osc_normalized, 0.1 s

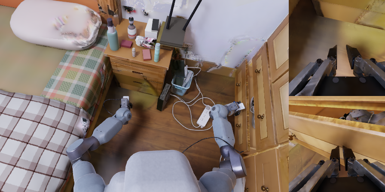R 526 -709 246, 26 -82 -51, -96 -24 -10, 8. L 659 132 150, 67 -3 -74, -4 -100 0, 20. Camera 27 38 1448, 47 -3 -88, -5 -100 1

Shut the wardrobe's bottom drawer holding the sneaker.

[-0.006, -0.021, -0.001, 0.000, 0.000, 0.000, 0.83, 0.000, 0.000, 0.000, 0.000, 0.000, 0.000, 0.61]
